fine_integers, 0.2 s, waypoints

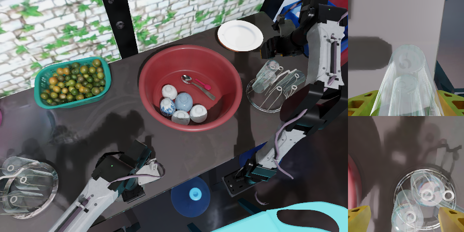R 352 -558 238, 36 -9 -93, -28 -96 -2, 67. L 148 109 108, -2 3 -100, -100 0 2, 52. Camera 41 4 808, 37 -17 -91, -41 -91 0
35190,-55826,23832,30173,-4359,5821,6683,14789,10929,10807,-22193,22160,489,5229

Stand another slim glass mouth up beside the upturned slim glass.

34887,-59845,21356,30027,-2497,3581,6564,14814,11289,11046,-22127,22040,317,4644
